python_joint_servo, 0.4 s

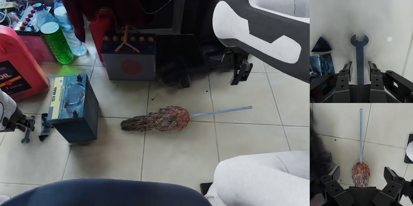R joints 1 -40 -1 -153 -1 112 44, 331 -401 321, -1 0 -100, -100 -3 1, 85. L joints -16 10 8 -165 -15 175 142, 334 378 22, 0 1 -100, 1 100 1, 29. Camera -74 -137 812, 53 -4 -85, -7 -100 0
right.servo_j([0.016, -0.702, -0.014, -2.667, -0.014, 1.954, 0.768])
right.gripper.move(0.085)
left.servo_j([-0.287, 0.176, 0.148, -2.888, -0.262, 3.058, 2.482])
left.gripper.move(0.029)

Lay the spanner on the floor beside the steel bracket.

right.servo_j([0.023, -0.683, -0.006, -2.718, -0.008, 2.023, 0.781])
right.gripper.move(0.045)
left.servo_j([-0.297, 0.170, 0.156, -2.889, -0.260, 3.054, 2.468])
left.gripper.move(0.043)
